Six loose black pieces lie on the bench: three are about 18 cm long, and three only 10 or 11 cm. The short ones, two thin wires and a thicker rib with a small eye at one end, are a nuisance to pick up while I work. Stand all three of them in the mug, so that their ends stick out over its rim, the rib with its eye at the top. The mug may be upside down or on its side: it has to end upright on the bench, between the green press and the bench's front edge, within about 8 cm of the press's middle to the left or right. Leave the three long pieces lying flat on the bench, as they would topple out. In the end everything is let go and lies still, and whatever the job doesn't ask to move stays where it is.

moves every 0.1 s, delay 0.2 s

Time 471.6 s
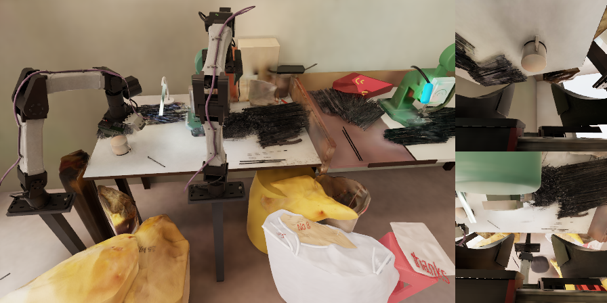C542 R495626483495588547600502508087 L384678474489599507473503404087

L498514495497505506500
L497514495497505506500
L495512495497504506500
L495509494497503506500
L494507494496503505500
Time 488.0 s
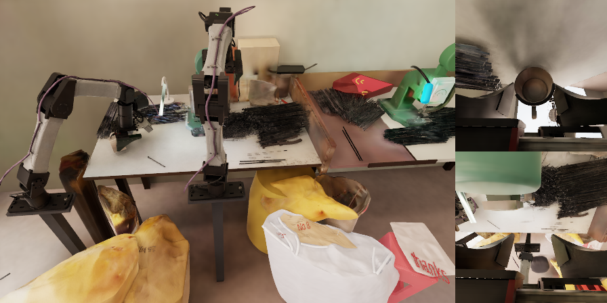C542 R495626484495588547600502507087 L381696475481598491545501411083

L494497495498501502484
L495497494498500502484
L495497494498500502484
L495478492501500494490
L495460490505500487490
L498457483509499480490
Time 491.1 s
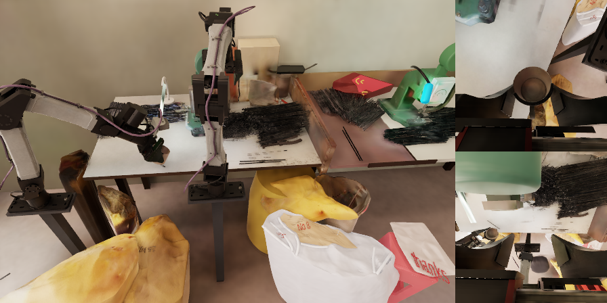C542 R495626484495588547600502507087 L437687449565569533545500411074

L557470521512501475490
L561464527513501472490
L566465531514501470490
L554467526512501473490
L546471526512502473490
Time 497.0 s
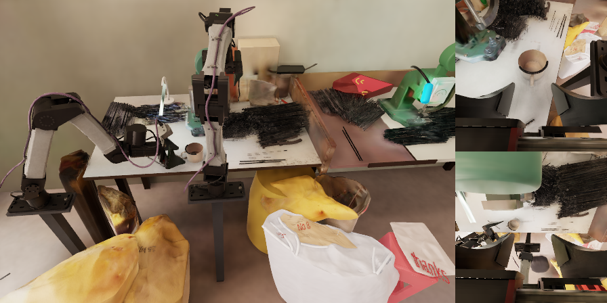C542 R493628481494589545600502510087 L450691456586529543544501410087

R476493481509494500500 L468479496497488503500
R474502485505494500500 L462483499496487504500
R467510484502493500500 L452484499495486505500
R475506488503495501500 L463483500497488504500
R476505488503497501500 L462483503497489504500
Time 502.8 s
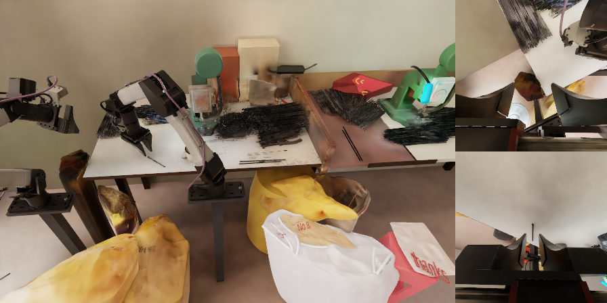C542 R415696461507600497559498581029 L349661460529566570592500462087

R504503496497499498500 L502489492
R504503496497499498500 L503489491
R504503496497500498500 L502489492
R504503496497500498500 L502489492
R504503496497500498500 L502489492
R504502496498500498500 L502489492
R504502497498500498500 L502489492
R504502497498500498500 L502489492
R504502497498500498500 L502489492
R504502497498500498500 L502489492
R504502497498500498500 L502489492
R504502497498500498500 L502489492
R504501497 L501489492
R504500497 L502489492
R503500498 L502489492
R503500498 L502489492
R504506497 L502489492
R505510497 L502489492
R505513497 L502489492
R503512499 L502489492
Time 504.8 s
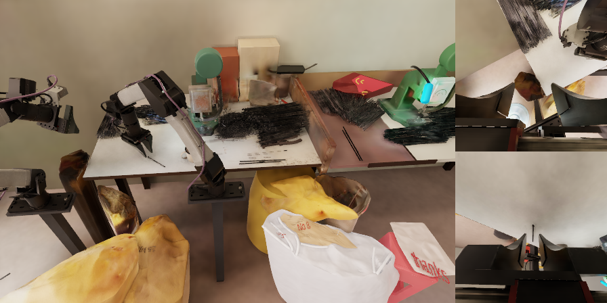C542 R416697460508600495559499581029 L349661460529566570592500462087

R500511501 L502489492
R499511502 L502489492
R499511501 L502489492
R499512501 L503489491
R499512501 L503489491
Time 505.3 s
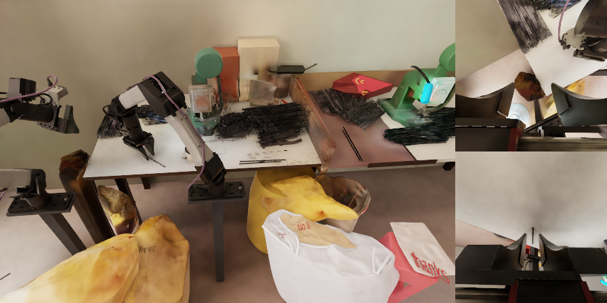C542 R417701460509599494559499581029 L349661460529566570592500462087

R499510501 L502490493
R499507501 L501492493
R499506501 L502493494
R499506501 L502492494
R499507501 L502492494
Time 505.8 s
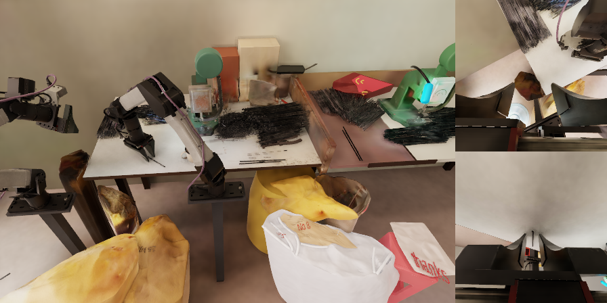C542 R417703460509599494559499581029 L349660459529566569592500462087

R499507501 L501492494
R499506501 L501492494
R499506501 L502492494
R499507501 L502492494
R499507501 L501492495
R499506501 L501492495
R499506501 L501492495
R499506501 L502492494
R499506501 L502492494
R499506501 L502492495
R499506501 L501492495
R499506501 L501492495
R499506501 L501492495
R499507501 L502492495
R499507501 L502492495
R499507501 L501493495
R499506501 L501495495
R499506501 L501495495
R499507501 L501495496
R499507501 L501495496
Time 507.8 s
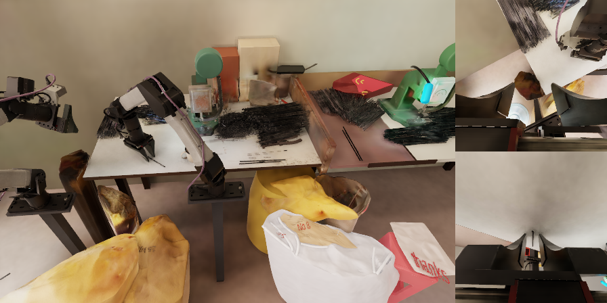C542 R417703460509599494559499581029 L349659459529566570592500462087

R499506501 L501495496
R499506501500500501472 L501495496
R499506501500500501472 L501495496
R499507501500500501487 L501495496
R498506500 L501496497
R498506500 L501498498
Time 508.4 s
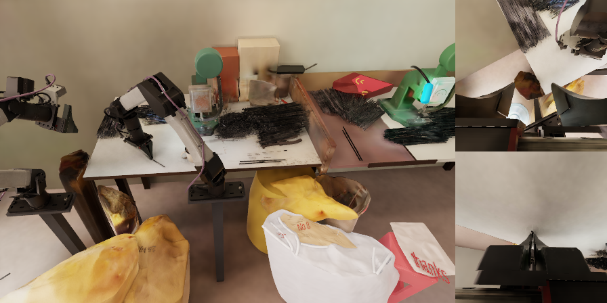C542 R417703460509599494559499581003 L349659458529565570592500462087

R498507500
R498483498
R499460496
R497445485505501507498
R496434474511502514498
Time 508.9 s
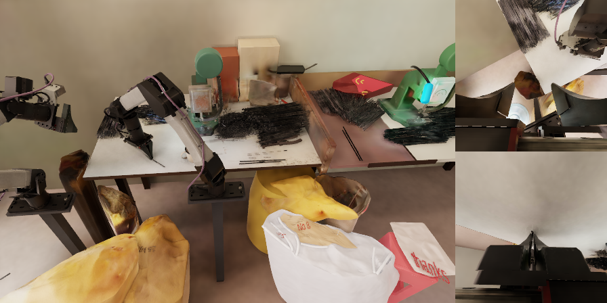C542 R417702460510599494559499581003 L349658458529565570592500461087

R504429471515503519498
R508431475517504522498
R515442495519505524498
R523450509519506524498
R527460520518506521498
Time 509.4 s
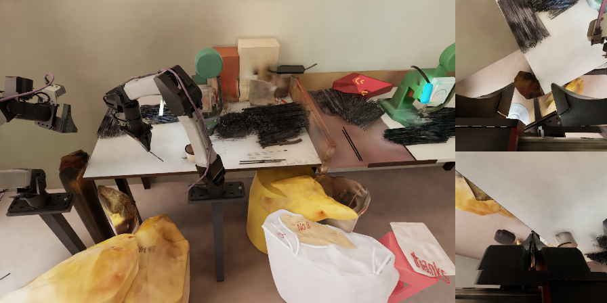C542 R422678450490599506559501581003 L349658458530565570592500461087

R527465528518505520498
R526470531518503519498
R526475530518501518498
R526477530518500518498
R524477530519500518498
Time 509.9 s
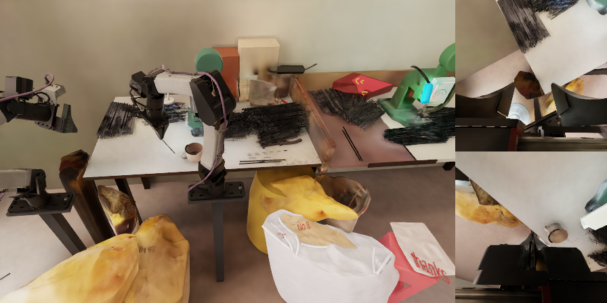C542 R436669456474594521566501575003 L349658458530565570592500461087

R523480529519499519498
R520482528520499518498
R516484526519498517498
R506483522517496514498
R503484520517496513498
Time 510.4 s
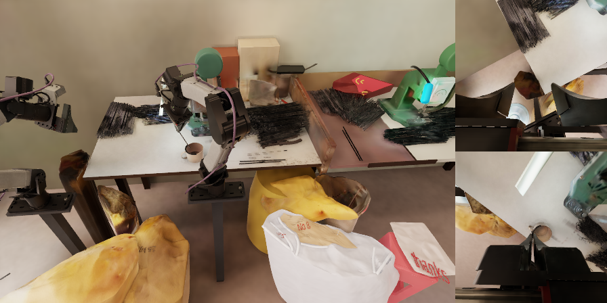C542 R453666465461585537572502570003 L349658458530565570592500461087

R501484518517497512498
R502485516516498512498
R501483516516498511498
R499483516515498510498
R499484515515498508498
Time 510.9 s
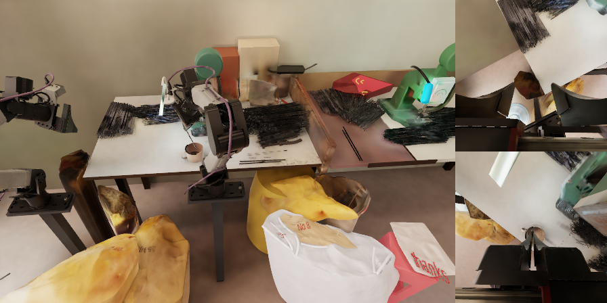C542 R458667468454577544572504569003 L349658458530565570592500461087

R499484514514498508498
R500484514514499508498
R499483514514499507498
R496483512513498506498
R494482511512498505498
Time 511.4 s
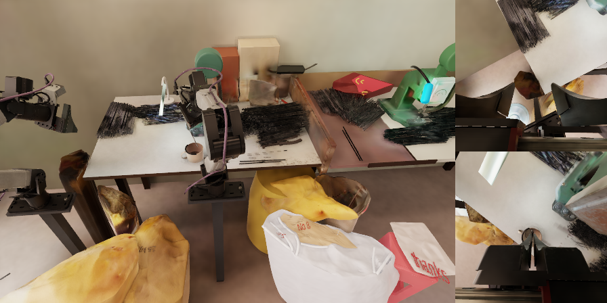C542 R461668470451573547573505568003 L349658458530565570592500461087

R494482511512498504498
R495483510511498504498
R495483510511498504498
R495484510511499504498
R495484510511499504498
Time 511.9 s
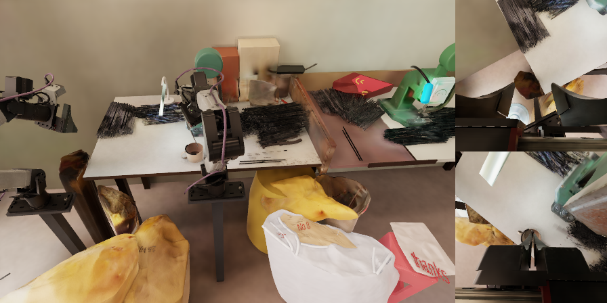C542 R460667470450572548573505569003 L349658458530565570592500461087

R495484510511499504498
R496483509511499504498
R496483509511499504498
R496484509510499504498
R495484509510499503498
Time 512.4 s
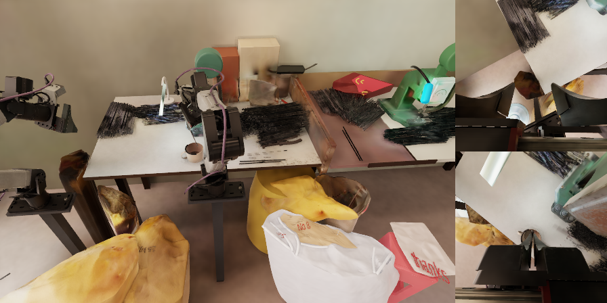C542 R460667470449571548573505569003 L349658458530565570592500461087

R495485509510499503498
R495485509510499503498
R496485509510499503498
R496485510510499503498
R495485509510499503498
R495485509510499503498
R495485509510499503498
R496485509510499503498
R496485510510499503498
R496486509509499503498
R496488508508499503498
R496488507508499503498
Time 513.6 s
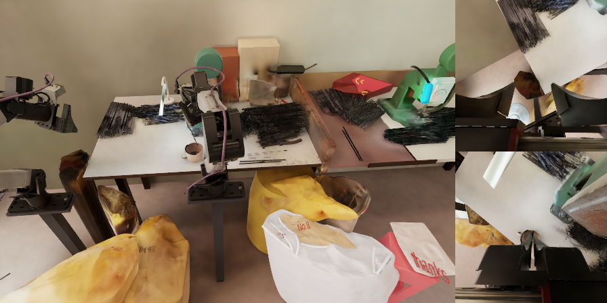C542 R460666471449570550572504569003 L349658458530565570592500461087

R496489507507499502498
R496489507507499502498
R496489507507499502498
R495500508507499502498
R494511509507499502498
R496519508507500502498
R497517508508500503498
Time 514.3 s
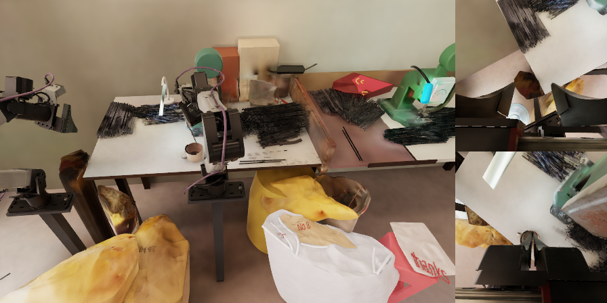C542 R460669471449570550572504569003 L349658458530565570592500461087

R497509510509500503498
R497503511510500503498
R496498511510499503498
R497497510510499503498
R497496510509499503498
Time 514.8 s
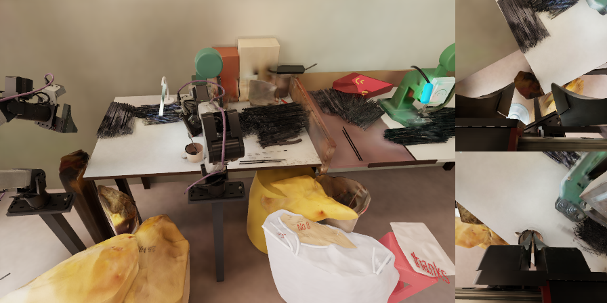C542 R461679469449571549572505569003 L349658458530565570592500461087

R497493510509499503498
R497492510509499503498
R497494509508499503498
R498496508508499503498
R498495508508500502498
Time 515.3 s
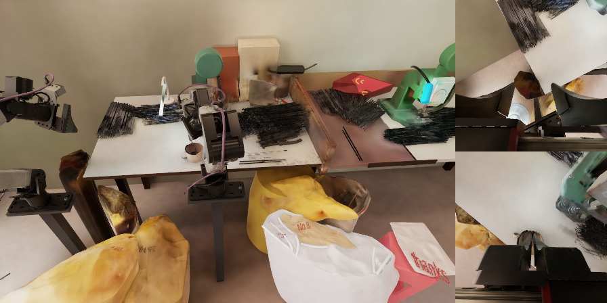C542 R461682469449570550572504569003 L349658458530565570592500461087

R498493509508499502498
R497490510508499502498
R497489510508499502498
R497489510508500503498
R497489509507500503498
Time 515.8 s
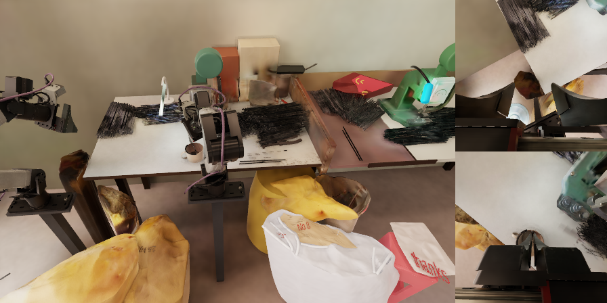C542 R461684469449570550572504569003 L349658458530565570592500461087

R497489509507500502498
R497489509507500502498
R497489509507500502498
R497489509507500502498
R497489509507500502498
R497489509507500502498
R497491507506500502498
R498493505504500502498
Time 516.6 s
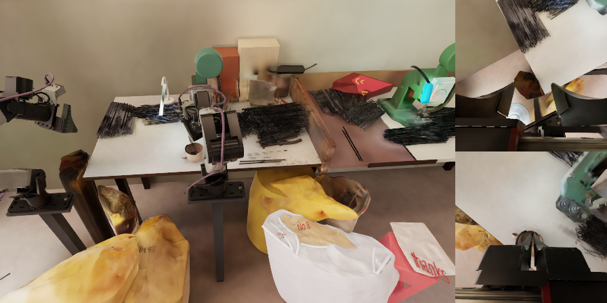C542 R461683470448568552572503569003 L349658458530565570592500461087

R499497502
hold
hold
hold
R499500500501500501520
R499500500500500501520
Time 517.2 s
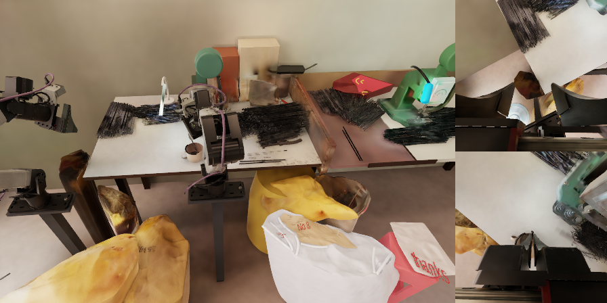C542 R460681471448566554572501569003 L349658458530565570592500461087

R499499500500500501516
hold
hold
hold
hold
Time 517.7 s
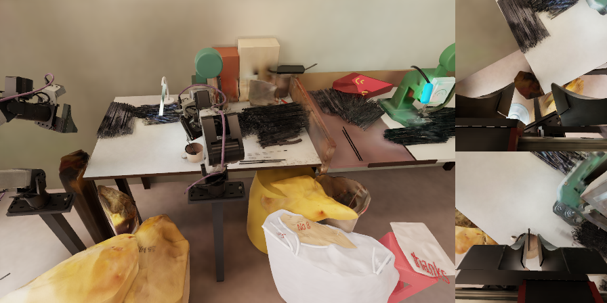C542 R460681471447566554572501569022 L349658458530565570592500461087

R503480500500503500500
R507460499499506499500
R516462498498514498500
R525475496495522497500
R534501489490528495500
R538510488487531495500
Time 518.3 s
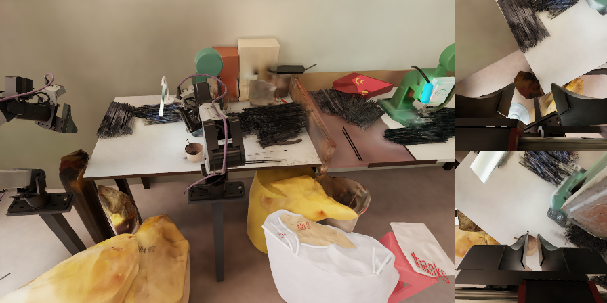C542 R461670473448562560575499566022 L349658458530565570592500461087

R538509490488533495500
R538507491489533495500
R538507491490533496500
R537505492490533496500
R537504493491534496500
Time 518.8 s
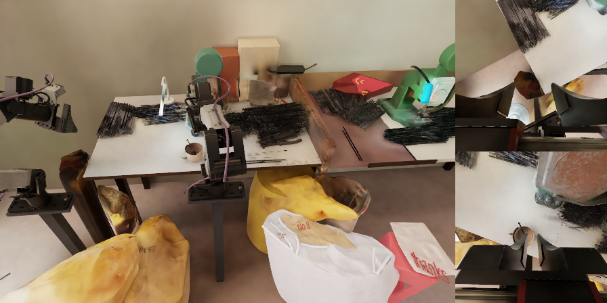C542 R472672470473570566593502536022 L349658458530565570592500461087

R537503493491534496500
R537502493491534497500
R537502493491534497500
R536504492491533497500
R535505491491533498500
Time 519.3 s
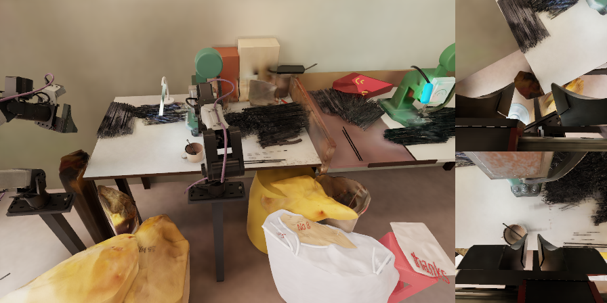C542 R482674469497575566600503500022 L349658458530565570592500461087

R535505491491533498500
R534503491491533498500
R533503491491532499495
R533504490491532499495
R533505489491532499495
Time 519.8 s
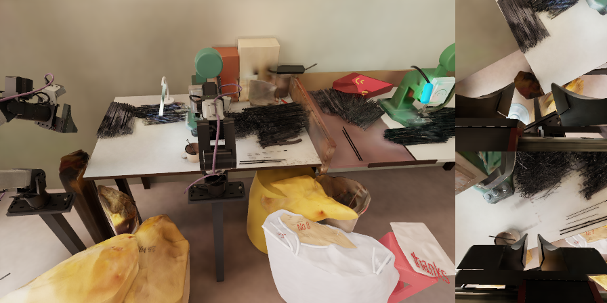C542 R492678468518582555593504464021 L349658458530565570592500461087

R532504489492531500500
R532505489492531500500
R532505488491531501500
R531506487491530501500
R531506487491530501500
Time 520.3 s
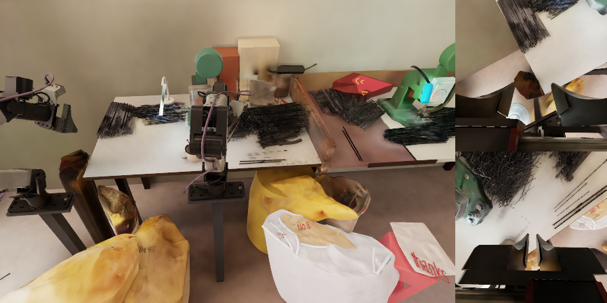C542 R502682466531587539574504433016 L349658458530565570592500461087

R530507486491529502500
R530507486491529502500
R530507486492529503500
R529507486492529504500
R529508486493529504500
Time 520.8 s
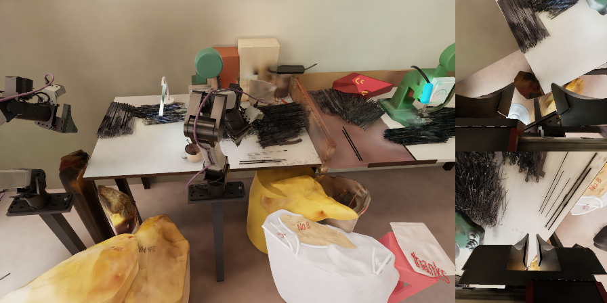C542 R513686465536591522545504411016 L349658458530565570592500461087

R525508487493526505500
R517506489494519504500
R510507491495513503500
R506508493495509502500
R505510493495507502500
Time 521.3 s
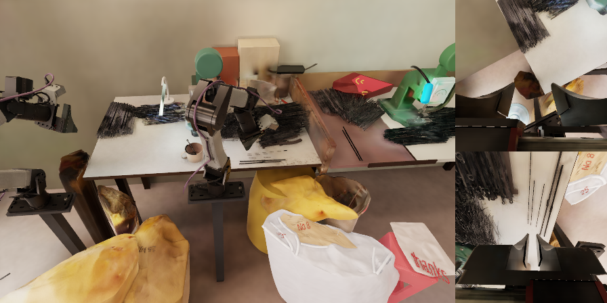C542 R522690463535593509517503401016 L349658458530565570592500461087

R504511493495506501500
R504511493496505501500
R503512492495505501500
R503514490494505501500
R501515488494504501500
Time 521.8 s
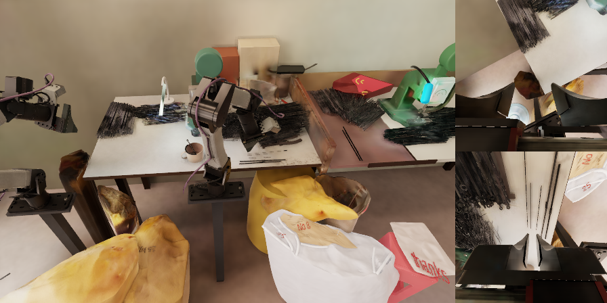C542 R524692463534594507511504401016 L349658458530565570592500461087

R500512488494503501500
R500509488494503501500
R500507489494502501500
R499507489494502501500
R499507488493502501500
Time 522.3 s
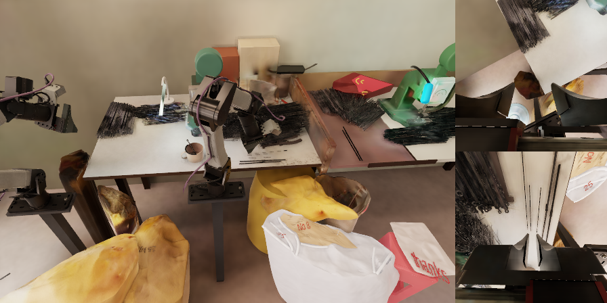C542 R525694463534594507509504400016 L349658458530565570592500461087

R498507488493502501500
R498507488493502501500
R498507488493502501500
R498507488493502501500
R498507488493502501500
R498506488493502501500
R498506488493501501500
R498506488493501501500
R498506488493501501500
R498506488493501501500
R498506488493501501500
R499505488494501501500
R499503490495501500500
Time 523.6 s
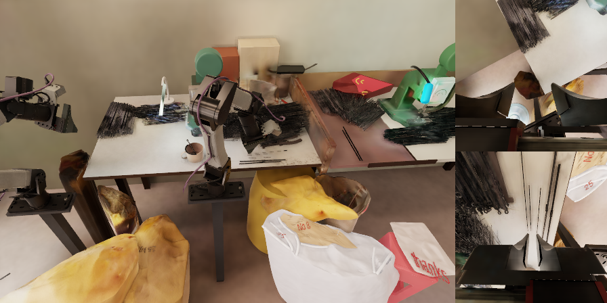C542 R525695463533594506508503400016 L349658458530565570592500461087

R500502491496501500500
R500502491496501500500
R500502491496501500500
R500502491496501500500
R500502491496501500500
R500502492496501500500
R499502493496501500500
R499501494
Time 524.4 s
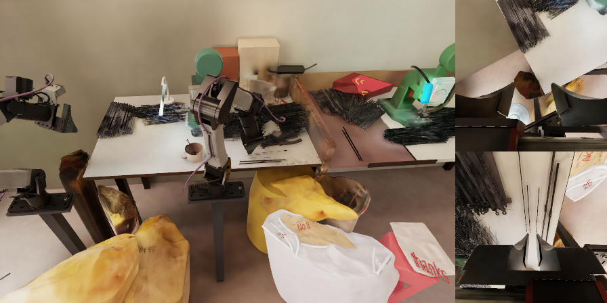C542 R525695462533594504508502400016 L349658458530565570592500461087

R499500496
R499500497
R499500497
R499500498
R501507496499501500494
R502512495499502500494
R503513496
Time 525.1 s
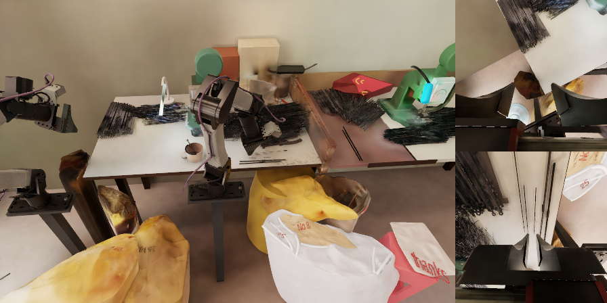C542 R525696461533594502507500400014 L349658458530565570592500461087

R504511501
R506508507503500497500
R506507508504500497500
R506506508504500497500
R504507506503500498500
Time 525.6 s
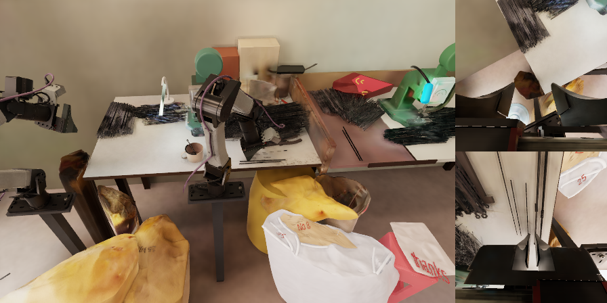C542 R524701458531595497506495400011 L349658458530565570592500461087

R503509504502500499500
R501510503501500500500
R500512501500500501500
R500512502
R500512502
R500511502
R500511502
R500511502
R500512502
R500512502
R500511502
R501504502501500500500
R501497502
R502496504502500499500
R504496508
R505495509503500498500
R505496511502499499500
R506497512
R506497512
R506497512
R505497511503499498500
R505497511503499498500
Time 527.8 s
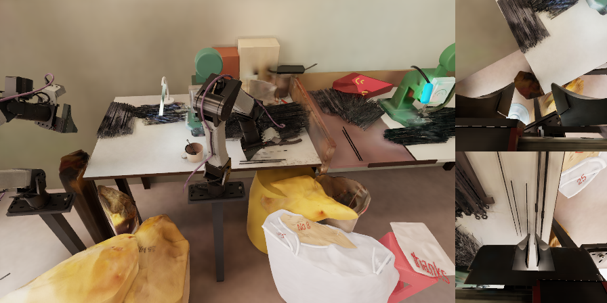C542 R524701458530595496506495400011 L349658458530565570592500461087

R505497511503499498500
R505497511503499498500
R505497511503499498500
R505497511503499498500
R503492505505500497500
R500486500507500496500
R504486505509500500500
R508486512510500503500
R509491516509499507500
R507491522509497507500
R506491523508495506500
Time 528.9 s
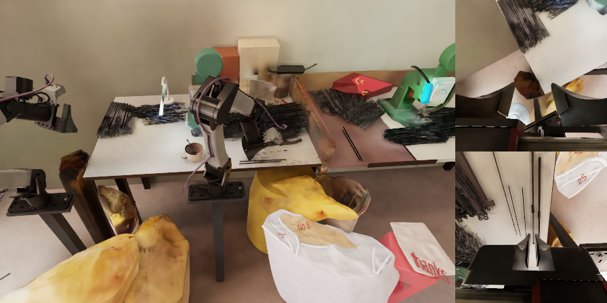C542 R526699457529596500501500400011 L349658458530565570592500461087

R503494519506495505500
R501497514504496504500
R500498511503496503500
R500498510503497503500
R501499510502497503500
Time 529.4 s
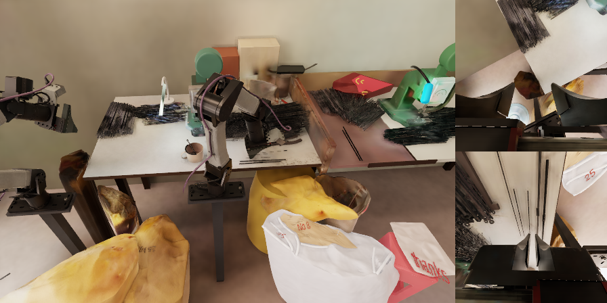C542 R526700459523597502502501400011 L349658458530565570592500461087

R501497510503497502500
R502495511503497501500
R502494512504497500500
R502494512504497500500
R502494512504497501500
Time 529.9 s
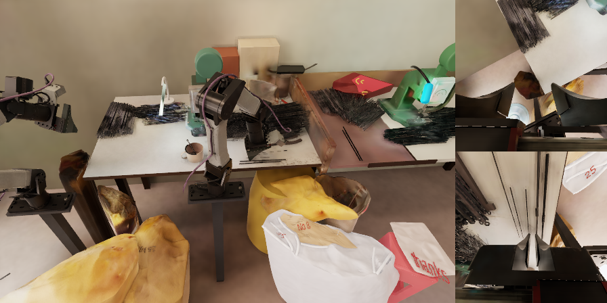C542 R526701459521598500502500400011 L349658458530565570592500461087

R502494512504497500500
R502494512504497500500
R502494512504497500500
R502493512504497500500
R502494512504497500500
R502494510504497501500
R502495509503497501500
R501495509503497500500
R502495508503498500500
R502495508503498500500
R502495508503498500500
